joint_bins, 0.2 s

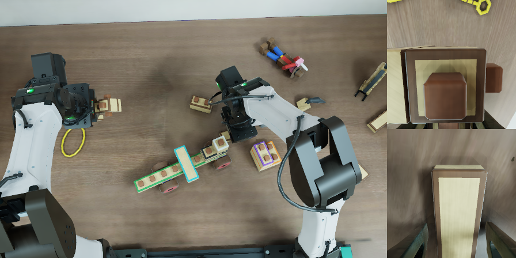R joints 22 117 80 -52 0 96, 343 -101 19, 0 0 -100, -96 -29 0, 46. L joints 8 95 75 -50 13 -84, 378 275 140, 36 -16 -92, 93 5 36, 31. Camera 29 31 896, 35 -1 -94, -3 -100 0

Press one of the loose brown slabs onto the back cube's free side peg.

128 128 128 128 128 128 115 128 128 128 128 128 128 0
